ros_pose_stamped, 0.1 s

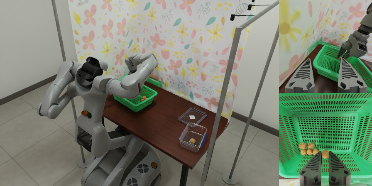R 518 117 61, 23 -4 -97, 12 99 -1, 32. L 351 260 149, 92 1 -38, 14 -94 30, 119. Camera -803 -996 1237, 63 53 -56, 64 -77 0
right_pose: {position: {x: 0.5177, y: 0.1172, z: 0.0610}, orientation: {x: 0.060, y: 0.991, z: -0.011, w: 0.116}}
right_gripper: {position: 0.0315}
left_pose: {position: {x: 0.3510, y: 0.2599, z: 0.1495}, orientation: {x: 0.820, y: 0.142, z: 0.548, w: 0.089}}
left_gripper: {position: 0.1192}

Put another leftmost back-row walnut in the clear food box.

right_pose: {position: {x: 0.5075, y: 0.1026, z: 0.1183}, orientation: {x: 0.063, y: 0.991, z: -0.010, w: 0.121}}
right_gripper: {position: 0.0000}
left_gripper: {position: 0.1191}
